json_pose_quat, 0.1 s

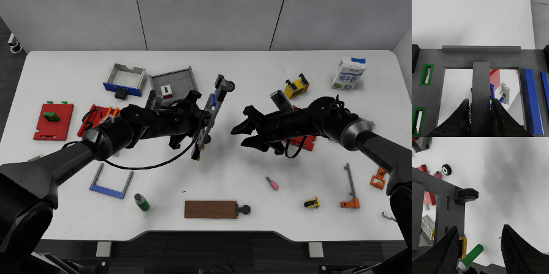R 327 -65 130, 15 68 -72, -42 -61 -67, 37. L 357 26 161, 44 -63 -64, 56 -36 74, 16. Camera -14 16 840, 43 1 -90, 2 -100 0
{"right": {"position": [0.327, -0.065, 0.130], "rotation": [0.377, -0.897, 0.230, 0.012], "gripper": 0.037}, "left": {"position": [0.357, 0.026, 0.161], "rotation": [0.419, 0.821, 0.380, 0.073], "gripper": 0.016}}

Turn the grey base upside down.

{"right": {"position": [0.341, -0.058, 0.132], "rotation": [0.399, -0.860, 0.309, 0.076], "gripper": 0.035}, "left": {"position": [0.367, 0.020, 0.156], "rotation": [0.440, 0.786, 0.434, -0.017], "gripper": 0.000}}
